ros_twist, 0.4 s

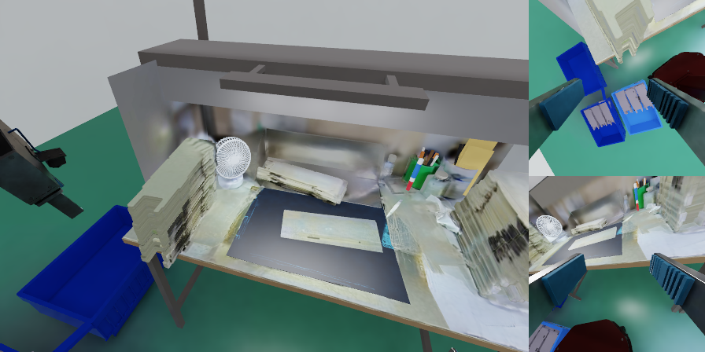R 207 -380 116, 93 1 -36, -11 -95 -31, 74. L 404 376 339, 30 -3 -95, -64 -75 -18, 74. Base. Head 0 37. Camera 53 -1 656, 80 0 -60, 0 -100 0

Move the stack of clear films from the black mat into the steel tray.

right_twist: {linear: {x: 0.000, y: 0.000, z: 0.000}, angular: {x: 0.00, y: 0.00, z: 0.00}}
right_gripper: {position: 0.074}
left_twist: {linear: {x: 0.000, y: 0.000, z: 0.000}, angular: {x: 0.00, y: 0.00, z: 0.00}}
left_gripper: {position: 0.074}
cmd_vel: {linear: {x: 0.049, y: -0.014}, angular: {z: 0.103}}
head: {pan: 0.00, tilt: 0.00}
